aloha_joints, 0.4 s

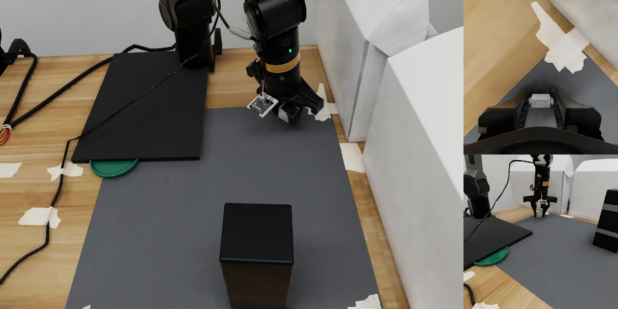R joints 34 98 -45 17 47 66, 179 177 16, -18 14 -97, 69 72 -2, 31. Camera 628 121 447, -63 -7 -77, -2 100 -7
[0.601, 1.714, -0.786, 0.297, 0.815, 1.156, 0.31]

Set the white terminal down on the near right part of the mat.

[0.604, 1.689, -0.777, 0.281, 0.817, 1.164, 0.22]
